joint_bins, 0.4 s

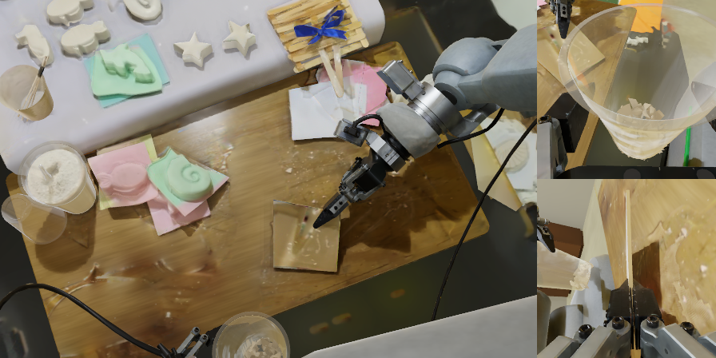R joints -157 -52 66 80 103 -16 -68, 291 -61 34, -46 82 -33, 42 -13 -90, 2. L joints 141 -26 -45 -135 -25 -10 28, 133 61 100, 23 -88 -41, -94 -30 13, 77. Camera 108 56 920, 28 -7 -96, -23 -97 0

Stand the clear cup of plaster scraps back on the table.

130 125 123 128 132 131 127 0 102 147 124 134 112 141 127 141
